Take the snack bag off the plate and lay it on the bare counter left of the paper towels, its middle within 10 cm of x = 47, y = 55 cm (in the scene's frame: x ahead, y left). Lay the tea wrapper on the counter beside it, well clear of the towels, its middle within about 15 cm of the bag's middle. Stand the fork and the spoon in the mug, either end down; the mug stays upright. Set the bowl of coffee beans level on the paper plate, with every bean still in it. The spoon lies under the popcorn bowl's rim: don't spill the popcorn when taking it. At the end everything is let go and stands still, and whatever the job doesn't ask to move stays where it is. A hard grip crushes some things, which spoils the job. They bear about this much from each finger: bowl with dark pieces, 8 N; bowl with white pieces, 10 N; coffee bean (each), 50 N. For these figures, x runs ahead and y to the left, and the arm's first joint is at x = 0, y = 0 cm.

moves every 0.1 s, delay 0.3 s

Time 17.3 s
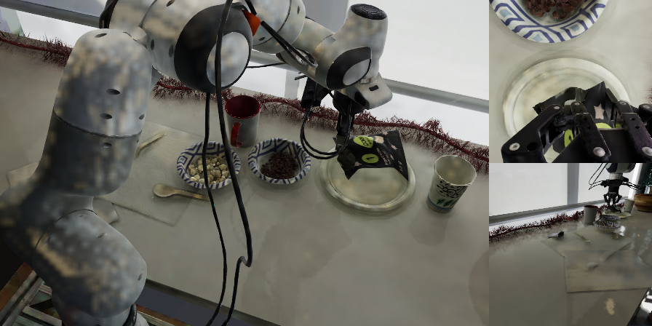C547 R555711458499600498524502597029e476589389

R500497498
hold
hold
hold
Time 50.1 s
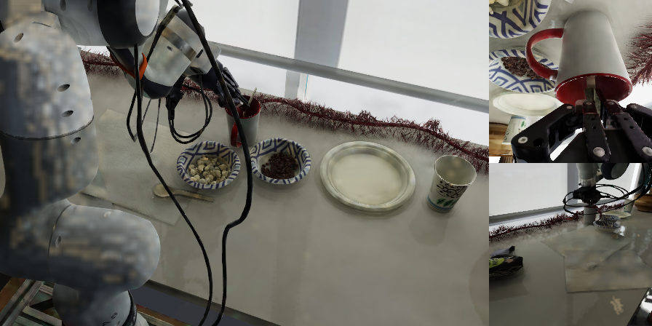C547 R499702482564577503493501600008e445577388

R500502502
R499501502
R498500501
hold
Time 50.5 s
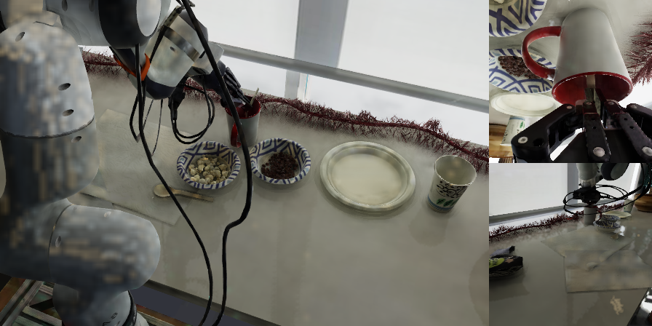C547 R501702482564577504493501600008e445577388

hold
hold
R501499498
hold
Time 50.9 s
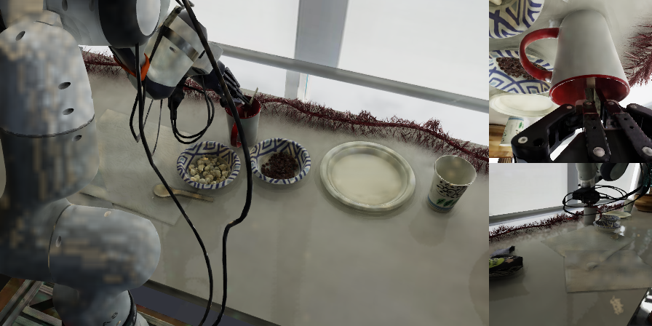C547 R500703483564577504493501600008e445578389

hold
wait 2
R499499499500500500514
R499499499500500500512
R499499499500500500511
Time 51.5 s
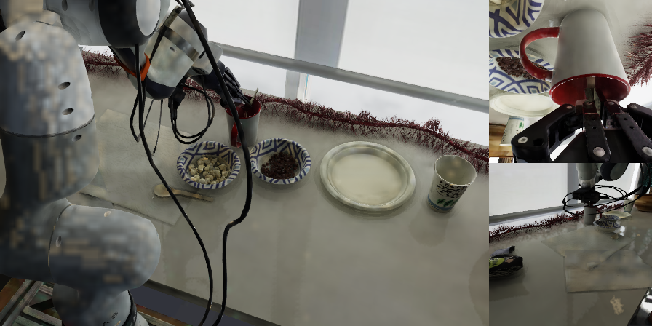C547 R500703483564577504493501600008e445578389

hold
R495492499
R490485498
R480473496
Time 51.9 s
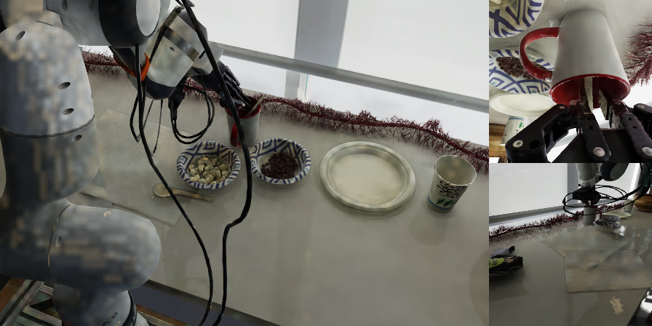C547 R500703483564577504493501600019e445578389

R472463492
R463469479498503501500
R458478467498504502500
R454496450497506503500
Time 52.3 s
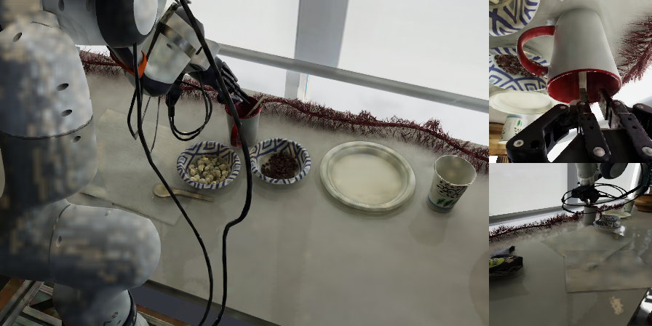C547 R497698485565576506493499600019e443576386

R451510438497508504500
R449519429498510504500
R447521426498511504500
R446521425499511504500
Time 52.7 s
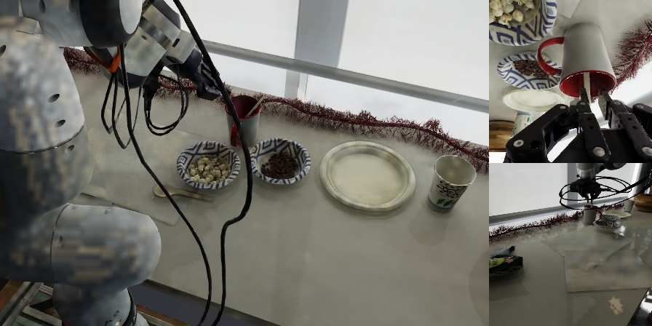C547 R484694477564577503496499600019e440572379

R447519425499511504500
R450517428499511504500
R453515432499510503500
R461512441499509502500
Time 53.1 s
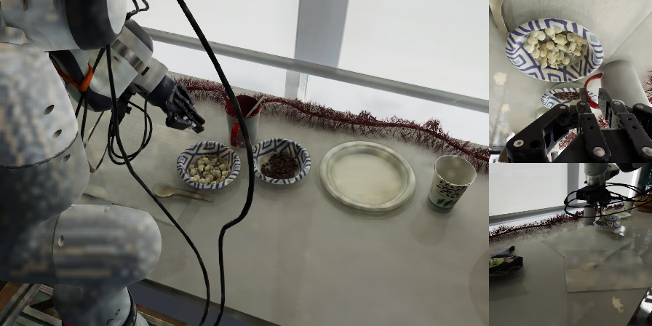C547 R468703458560580497506500600019e437569372

R467509450499508502500
R477505462499506501500
R485502472500505501500
R492499481500504500500
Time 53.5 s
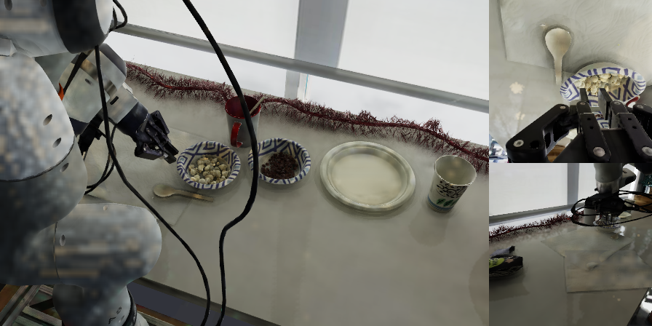C547 R455709441557581492514500599019e435567367

R496497487499503500500
R497497491
R497496492
R497497492
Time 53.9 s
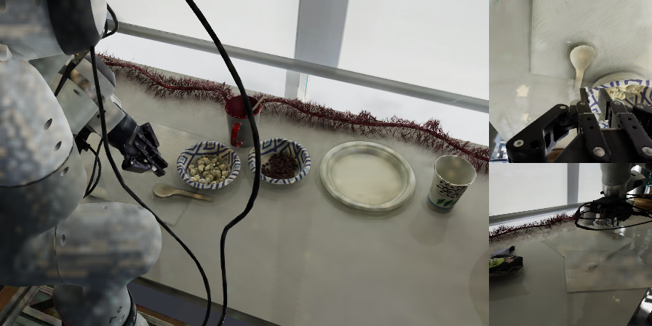C547 R452710436557582491516500599019e434567364

R497496493
R498496494
R499497496
R500498497
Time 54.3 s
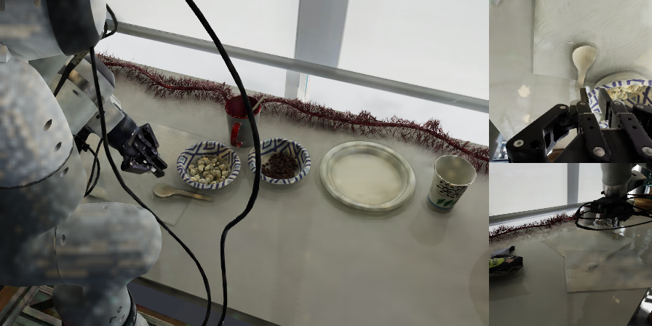C547 R451710435557582490518500598019e434567364

hold
hold
hold
hold
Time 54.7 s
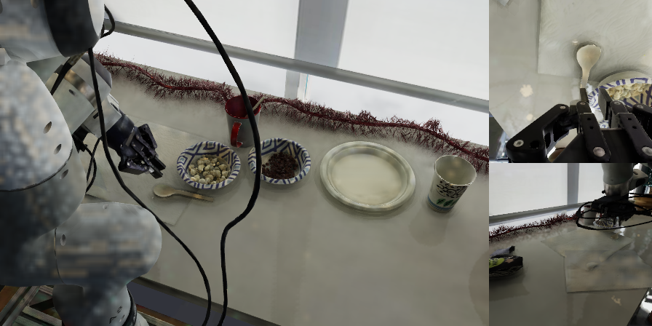C547 R451709434557581489519500598019e434567363

hold
hold
hold
hold
hold
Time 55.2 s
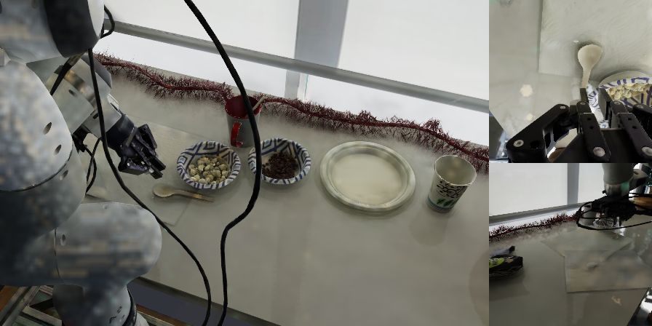C547 R451709434557581489518501598019e434566362

hold
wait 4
R500509502500500501537
R500518502500500501537
R499531502500500501533
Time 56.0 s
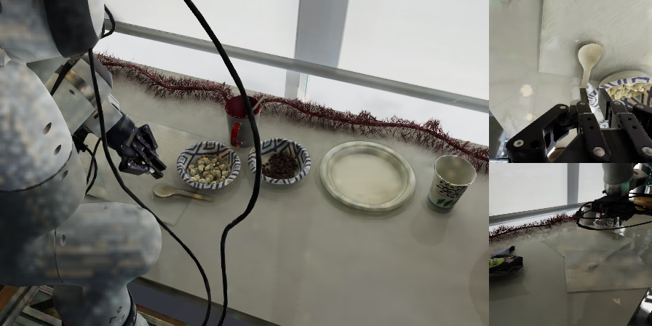C547 R451709434557582489518501598019e434567363

R499542503501500501523
R499543504502500500514
R499540505502501500505
R499534507
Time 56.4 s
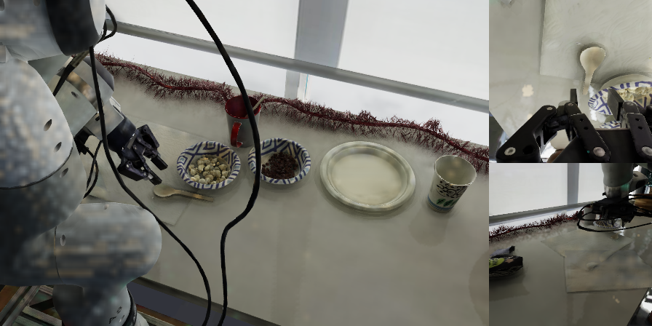C547 R451713433556582488518502598051e434567366

R500528508
R500521509503501500500
R501515508503501500500
R501511507503501500500
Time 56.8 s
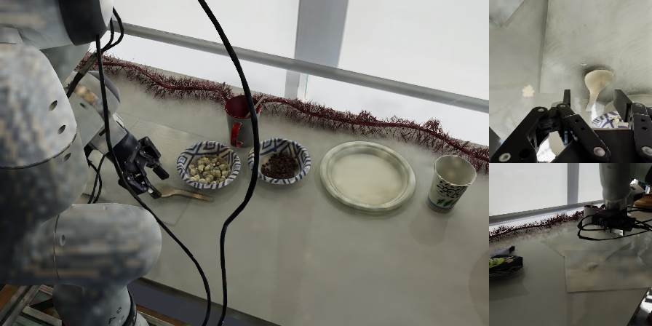C547 R451722432556582487518503598056e434570374

R501508507503500500500
R501507506503500500500
R501507506503500500500
R501507504
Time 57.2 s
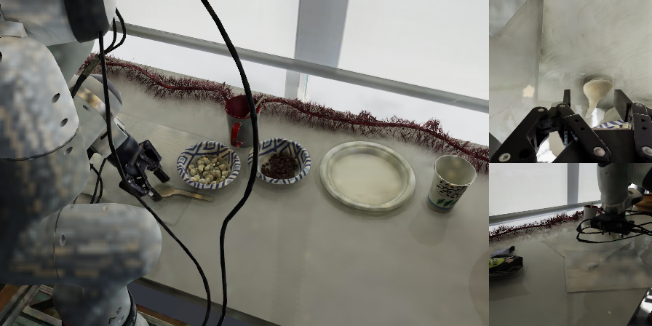C547 R451724433556582487518504598056e434571377

R500506503
R499503502
R498501501
hold
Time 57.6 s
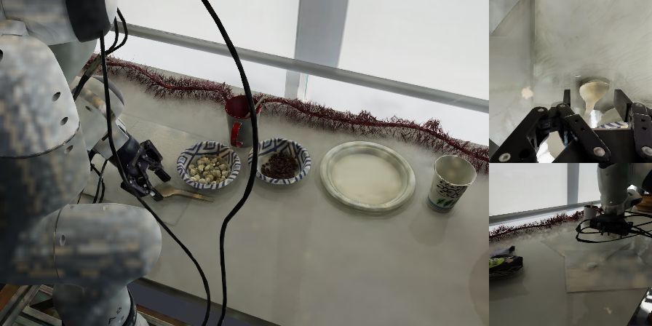C547 R452725434556582488518501598056e434572378

hold
hold
hold
hold
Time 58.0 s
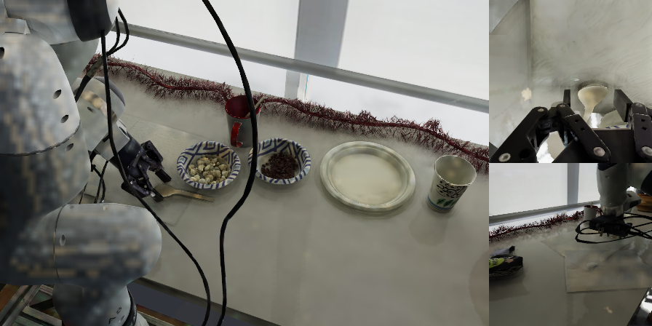C547 R451726434556582488518501598056e434572379

R501498499
R501498499
R501498499
hold
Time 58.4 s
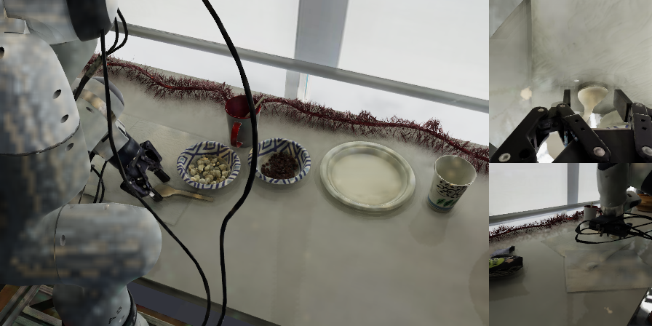C547 R451726434556582489518501598056e433572379

hold
R501498499500500500460
R501498499500500500460
R501498499500500500460
R500499499500500500460
R500499499500500500465
R500499498500500500465
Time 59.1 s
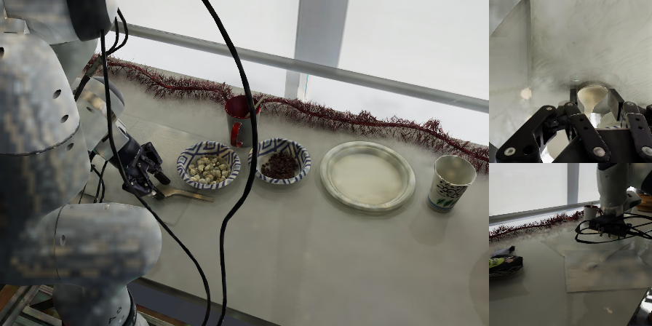C547 R451726434556582489518501598035e433572379

R500499498500500500465
hold
hold
hold
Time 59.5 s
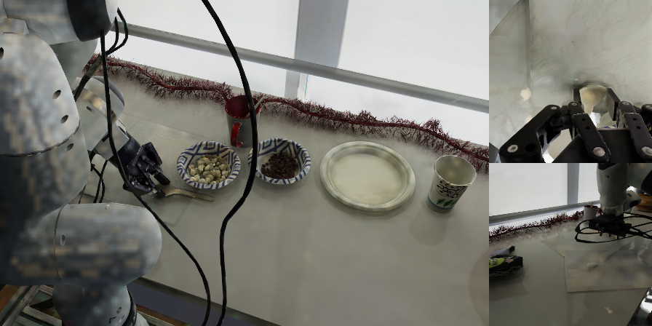C547 R451726434556582489518501598035e434572379

hold
hold
hold
R499496494
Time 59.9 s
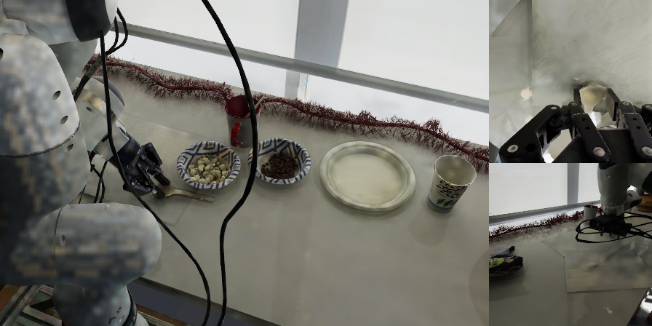C547 R451725434556582489518501598034e434571377

R497490487
R497478485
R496466486
R497446490
R499429494
R506419502500498508490
R512415509502498515490
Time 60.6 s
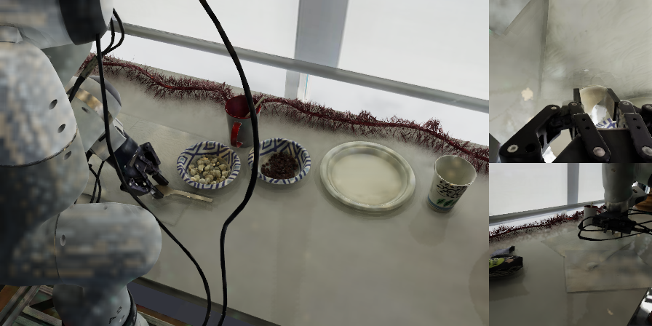C547 R451719431556582489519500598034e434569369

R526423520504497529490
R538432529505497540490
R547441538506496548490
R550447548509496551490
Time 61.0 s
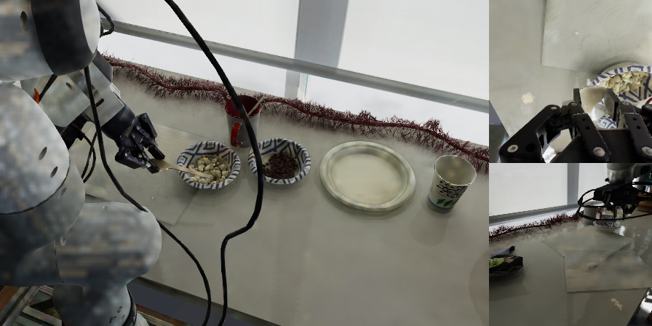C547 R452696435546588491519501598034e437565348

R550450555510495552490
R550452558508495551490
R550456562506494548490
R552461569506494545490
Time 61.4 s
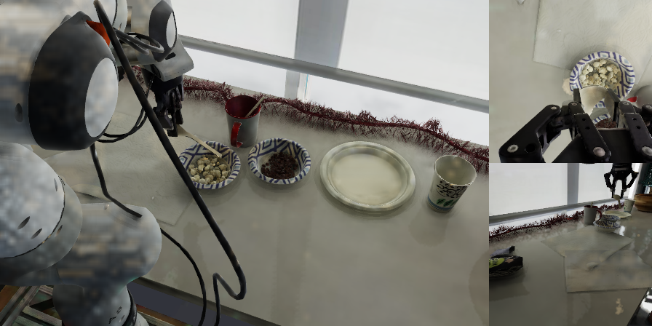C547 R465678444494600500517501599034e445566338

R554477572504493534490
R557494573502493524490
R552513566499493514490
R547524558497493508490
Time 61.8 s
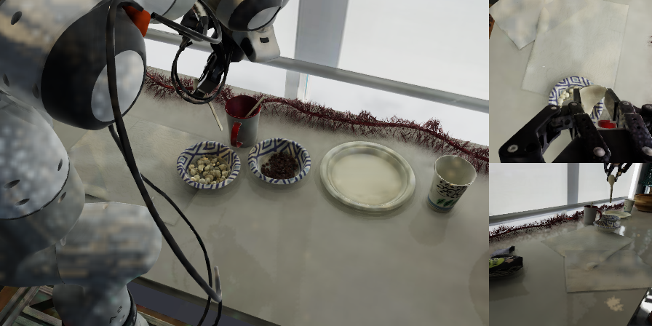C547 R478661457444582511516498599034e450568356

R537526544497494503490
R528521533497495501490
R518512522498496501490
R511504514499497501490
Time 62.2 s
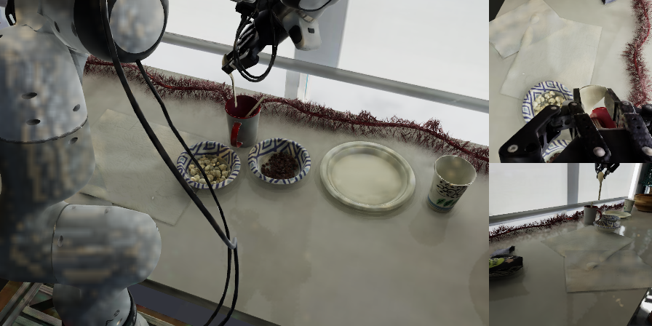C547 R491664472434575509513499599034e453576383

R508501509
R506500507
R505502506
R504503505
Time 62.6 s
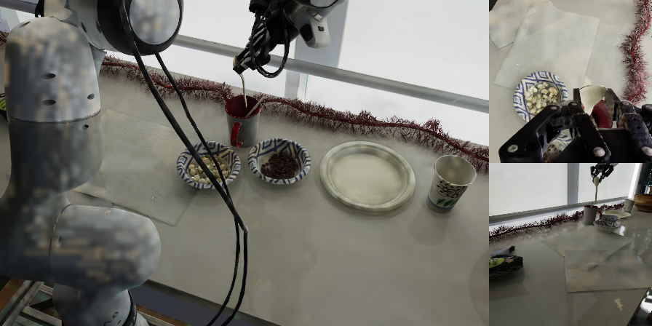C547 R494666476435576507511501599034e455582392

R504505505
R503505504
R501503503
hold
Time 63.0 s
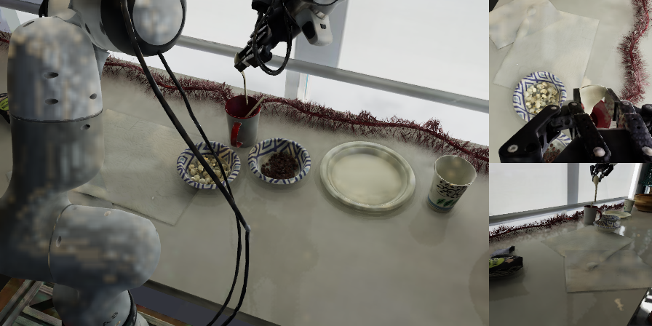C547 R495666477434575506510500599034e456583393

R499498500
R499497499
R499497499
R499498498
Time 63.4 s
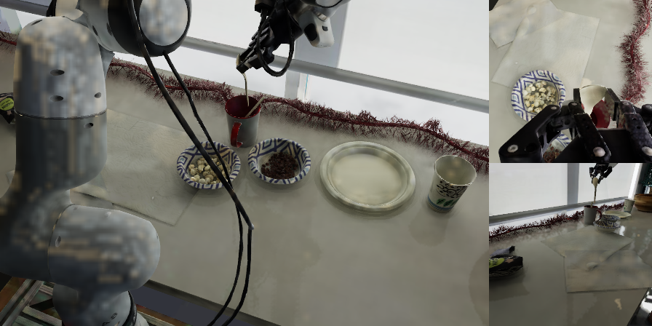C547 R495667478434575505509501600034e457585395

R499498498
R499498498
R499498498
R499498498
R499499498
R499499498
R499500498
R499501498
R499501498
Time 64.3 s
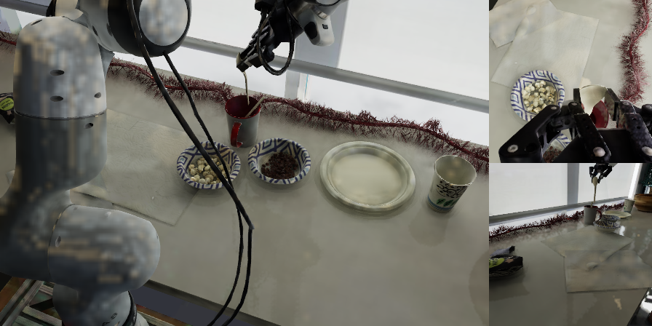C547 R495666478434575506509500600034e457584394

hold
hold
hold
hold
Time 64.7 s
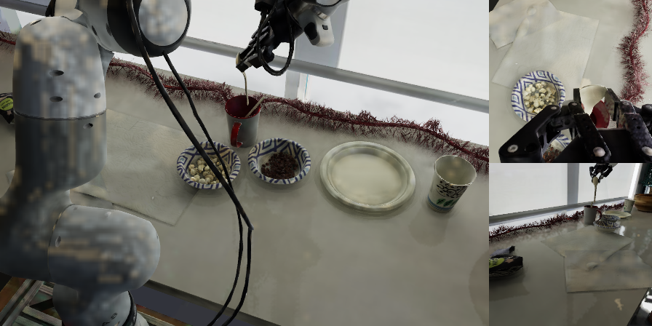C547 R495667477433574506509501600034e457584394

hold
R500509501
R500518501
R500532501
R501544503
R502552504
R503556506
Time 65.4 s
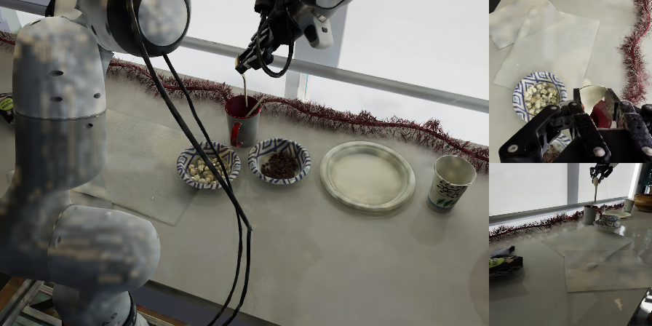C547 R495669476433574506510502599034e457585395

R503550507
R504544508
R505536508
R506532508
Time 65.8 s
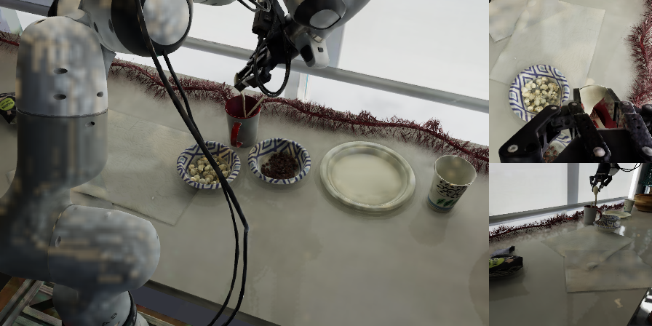C547 R494682475433574504509503600034e457587397

R506527508503500500490
R506525508503500500490
R506519507
R506514507
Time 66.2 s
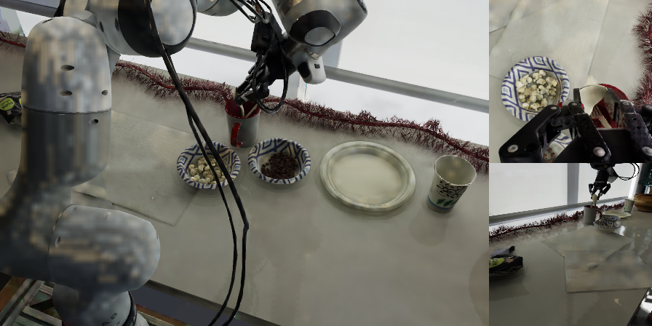C547 R494691475433574504509503600034e458590400

R506510507
R506508507
R506507507
R505507506
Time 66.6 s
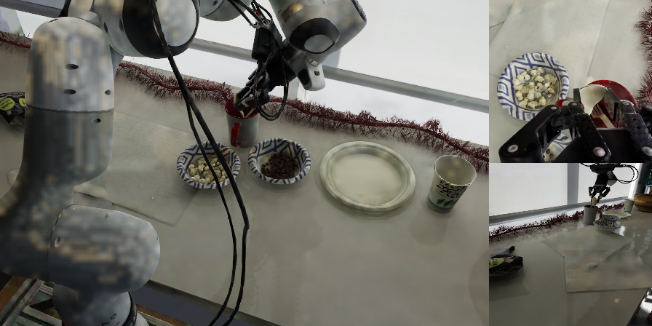C547 R494693475433574504509503600034e459591401

R503505505
R502503504
R502501503
R501499502
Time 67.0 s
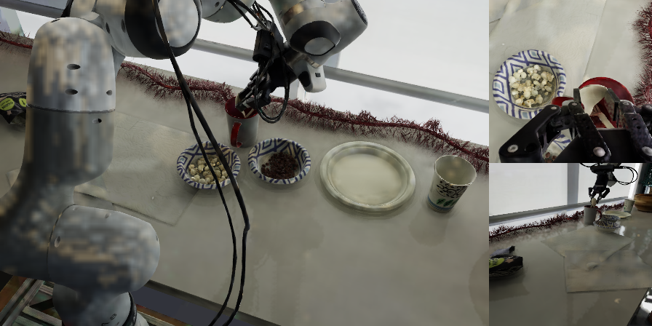C547 R495695476433574506510501600034e459591402

R501499501
hold
hold
hold
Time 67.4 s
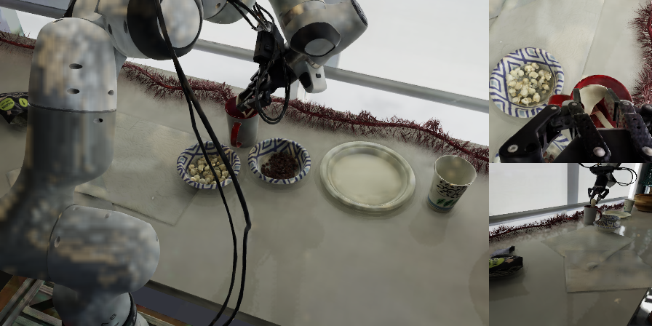C547 R495695477433574506509500600034e459592402

hold
R499500499499500500515
R499499499500500500515
R499499499500500500515
R499499499500500500509
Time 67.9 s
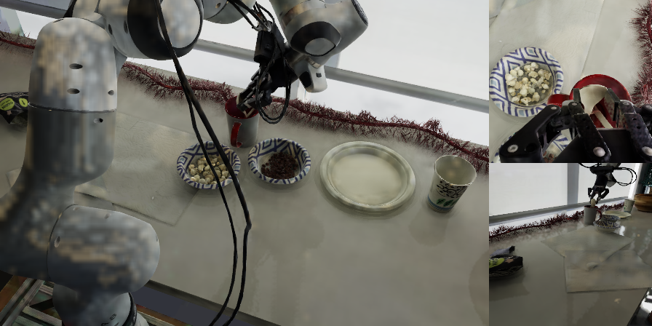C547 R495695477433574506509500600034e459592402

R505491499
R511483498
R520471494501501499500
R527462489502501499500
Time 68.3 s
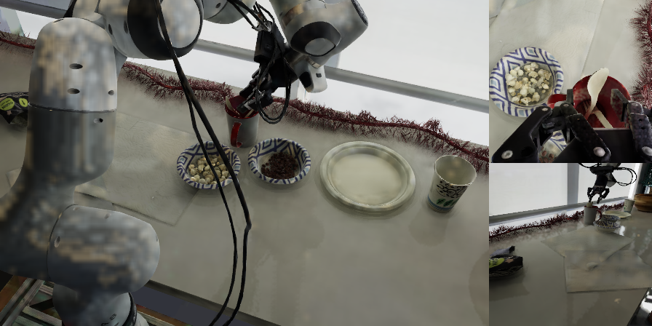C547 R495695478433574506509500600049e460592402

R529470474508501494500
R528481462515501490500
R526500443526501483500
R521515427534502478500
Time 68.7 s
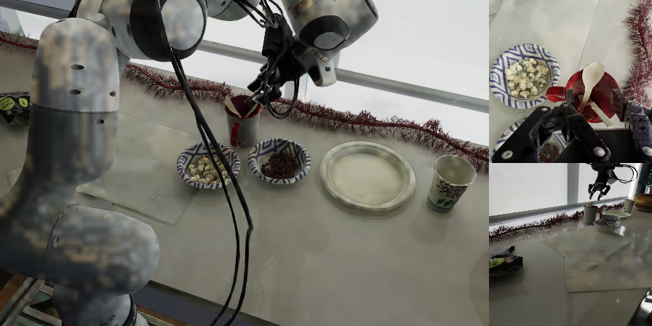C547 R503689477435576510511496599050e461590399

R515523414540503475500
R505524412542503476500
R493516431532502483500
R492515438530502484500
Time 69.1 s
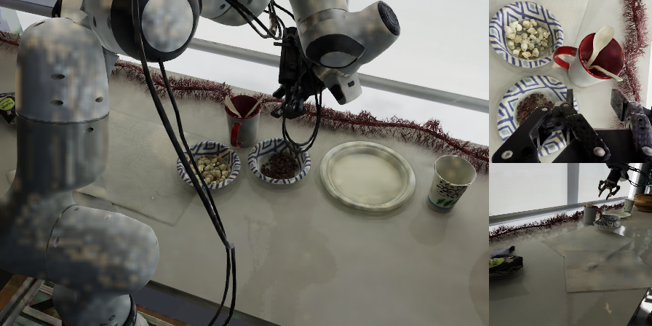C547 R519692463453582534508465594050e460580386

R493509459522501487500
R500513458525501484500
R502512465520501486500
R504524466519502486500
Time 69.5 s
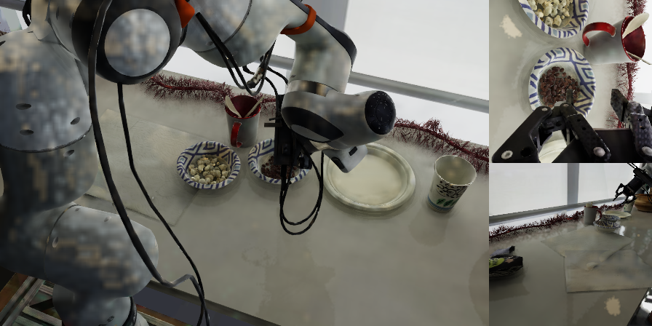C547 R521698444468573561501436577050e459572371

R503534469519502487500
R500543480515501490500
R498551488509500493500
R496546497504499496500
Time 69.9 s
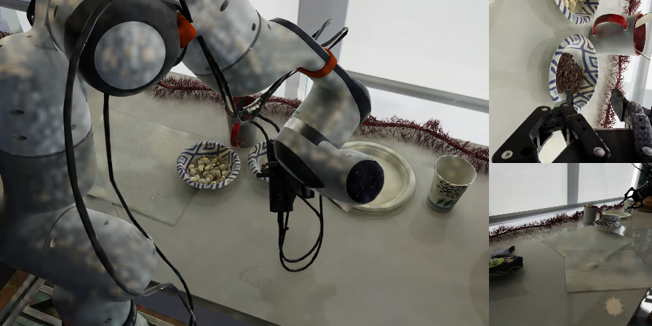C547 R524703435480562576493422562050e462573370

R495538504501498498500
R497523505
R499511504
R500504501
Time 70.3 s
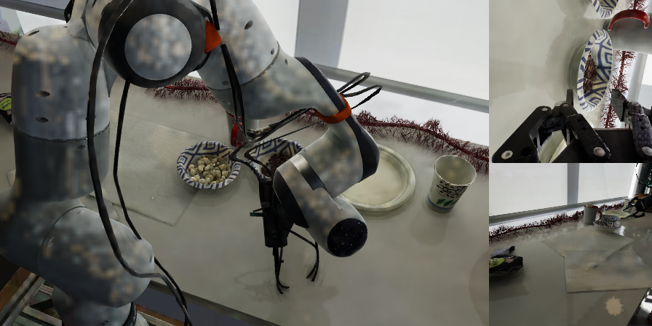C547 R523715432484557581490418556050e467578377

hold
hold
R498500498
R498500498
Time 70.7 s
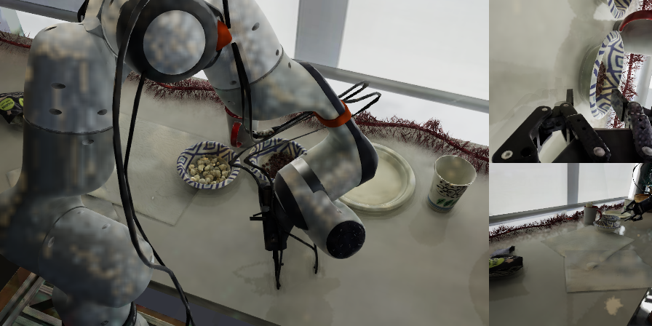C547 R524718433483557580489418556050e469580381

R498501498
R497501498
R497501499
R498500499
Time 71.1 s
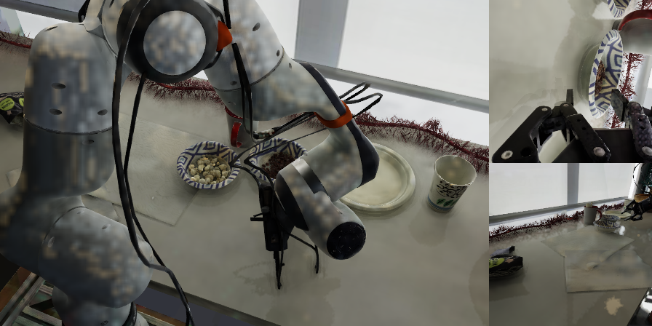C547 R524718433483557581488418555050e469580381

hold
hold
hold
R499502506500500500479
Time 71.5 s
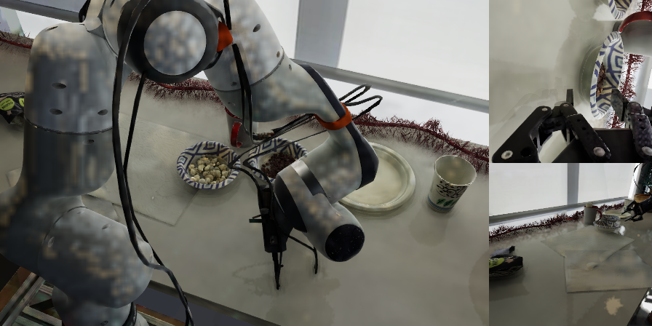C547 R523718432483556581488417555050e469581381

R498505511500500500479
R496509516500499500483
R496513520499499500493
R497515521
R498516521
